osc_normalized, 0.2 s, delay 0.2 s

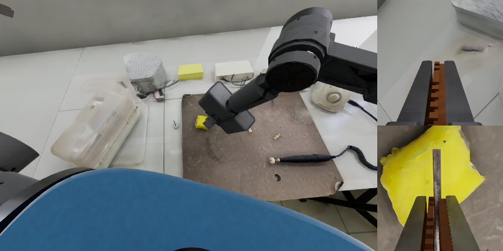R 363 19 78, 18 33 -93, 45 81 37, 2. L 372 480 365, 65 0 -76, -40 -85 -33, 0. Base. Head 15 66. Camera 147 17 486, 39 15 -91, 24 -97 -6

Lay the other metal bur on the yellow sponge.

[0.015, 0.000, -0.095, -0.002, -0.009, 0.007, 1.00, 0.000, 0.000, 0.000, 0.000, 0.000, 0.000, 1.00, 0.000, 0.000, 0.000, 0.000, 0.000]
